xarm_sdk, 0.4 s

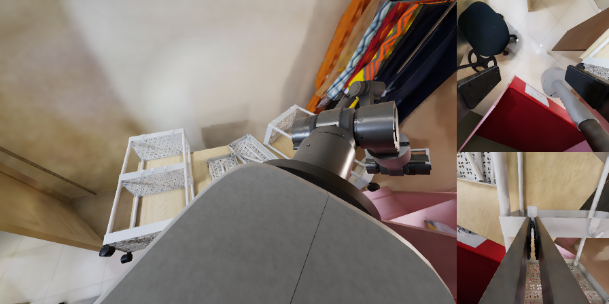R 5 -834 220, 8 -1 -100, -13 -99 0, 3. L 489 419 280, 5 -1 -100, 1 -100 1, 94. Base. Head -53 52. Camera 36 -49 843, 39 -51 -77, -80 -60 0
right.set_servo_cartesian([5.0, -833.6, 220.4, -179.9, -4.5, -7.5])
right.set_gripper_position(26)
left.set_servo_cartesian([488.8, 418.8, 279.5, 179.3, -2.7, 0.5])
left.set_gripper_position(848)
base.move(0.0, 0.0, 0.0)
head.move(-53.3, 51.6)

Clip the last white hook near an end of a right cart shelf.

right.set_servo_cartesian([0.7, -833.5, 220.2, -179.9, -4.5, -7.6])
right.set_gripper_position(7)
left.set_servo_cartesian([488.7, 418.9, 279.5, 179.3, -2.7, 0.5])
